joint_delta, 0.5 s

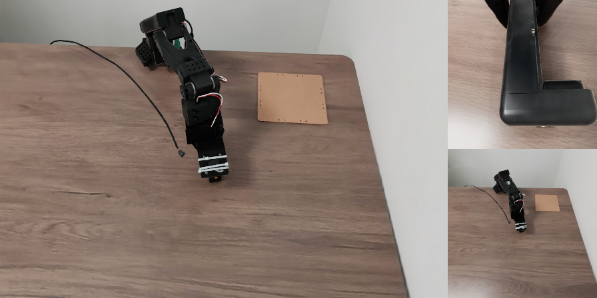R joints -24 51 -46 76 77, 268 123 27, 14 4 -99, -14 99 1, 11. Camera 694 138 629, -58 1 -81, 1 100 1

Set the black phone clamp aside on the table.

R500476497522500489
